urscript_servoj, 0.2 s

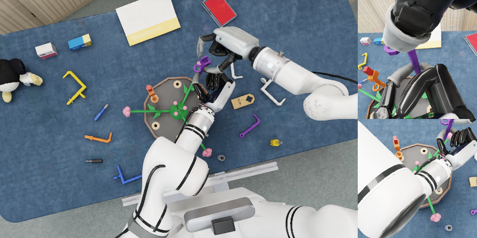R joints 63 -43 16 -115 -36 29 11, 424 -79 321, -25 86 -45, 96 27 -1, 35, tips -22 98 121, -38 128 139, -30 83 79, -44 83 63, -60 81 54. L joints -133 -105 23 -103 1 82 105, 426 -73 235, 80 35 -49, 26 -94 -24, 11, tips 15 100 115, 42 112 137, 32 81 77, 43 81 61, 56 86 48. Camera 225 42 1008, 10 -2 -99, -24 -97 0
servoj([1.0998, -0.7559, 0.2825, -2.0029, -0.6355, 0.5119, 0.1902]) # right
rq_move(165) # right
set_thumb([-0.022, 0.098, 0.121]) # right
set_index([-0.038, 0.128, 0.139]) # right
set_middle([-0.030, 0.083, 0.079]) # right
set_ring([-0.044, 0.083, 0.063]) # right
set_little([-0.060, 0.081, 0.054]) # right
servoj([-2.3245, -1.8351, 0.4082, -1.7996, 0.0250, 1.4372, 1.8278]) # left
rq_move(228) # left
set_thumb([0.015, 0.100, 0.115]) # left
set_index([0.042, 0.112, 0.137]) # left
set_middle([0.032, 0.081, 0.077]) # left
set_ring([0.043, 0.081, 0.061]) # left
set_little([0.056, 0.086, 0.048]) # left

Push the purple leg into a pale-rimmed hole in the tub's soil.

servoj([1.0913, -0.7740, 0.2769, -1.9994, -0.6434, 0.5252, 0.1846]) # right
rq_move(169) # right
rq_move(255) # left
